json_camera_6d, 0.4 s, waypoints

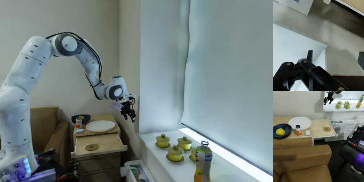R -48 219 1191, 25 91 33, -66 -9 74, 77. Camera 558, -1 -99 -13
{"arm": {"position": [-0.048, 0.219, 1.191], "rotation": [-0.708, 0.400, -0.581, -0.661, -0.088, 0.745], "gripper": 0.077}}

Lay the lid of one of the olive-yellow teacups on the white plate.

{"arm": {"position": [0.085, 0.224, 1.069], "rotation": [-0.848, 0.333, -0.412, -0.468, -0.107, 0.877], "gripper": 0.077}}
